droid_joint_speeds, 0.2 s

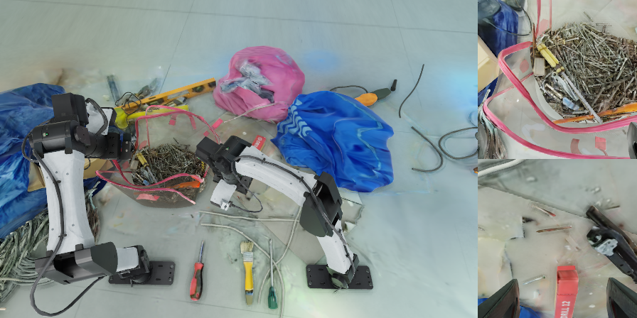R joints 57 120 114 -80 12 -100, 257 21 139, 20 -6 -98, 39 92 3, 63. L joints 14 76 98 -83 7 12, 275 358 307, 49 0 -87, 0 -100 1, 98. Camera -151 0 956, 52 1 -85, 2 -100 0

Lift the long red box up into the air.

[-0.58, 0.52, 0.73, -0.01, 0.03, -0.34, 0.34, 0.00, 0.00, 0.00, 0.00, 0.00, 0.00, 0.00]
